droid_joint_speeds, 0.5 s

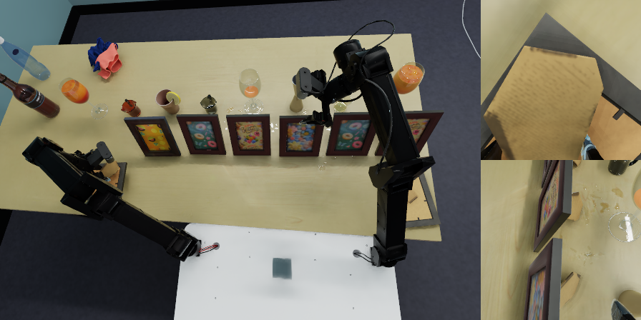R joints 18 128 143 -93 -43 -66, 392 -58 232, -8 71 -70, 100 1 -10, 86. L joints 59 128 117 -84 8 109, 236 640 73, 6 -14 -99, -77 -64 5, 52. Camera -14 11 943, 33 14 -93, 5 -99 -13

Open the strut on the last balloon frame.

[0.11, -0.15, -0.22, 0.15, 0.07, -0.14, 0.02, -0.13, -0.30, -0.31, -0.11, 0.17, -0.39, 0.88]
